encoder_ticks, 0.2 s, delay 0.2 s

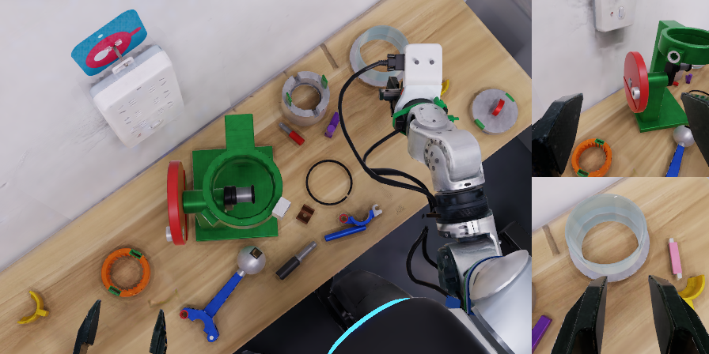R joints -21 -7 -30 -6 21 59 -23, 290 -312 81, 59 -40 -70, -57 -82 -2, 27. L joints 15 36 21 -15 -35 4 -54, 232 183 211, 68 -72 -13, -72 -69 4, 70. Camera 127 59 1050, 17 -12 -98, -60 -80 0
1815,1966,1706,1978,2284,2723,1786,27,2213,2458,2291,1876,1649,2098,1438,70

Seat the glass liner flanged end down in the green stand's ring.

1687,1965,1614,2080,2288,2774,1689,26,2217,2479,2313,1813,1597,2109,1409,70
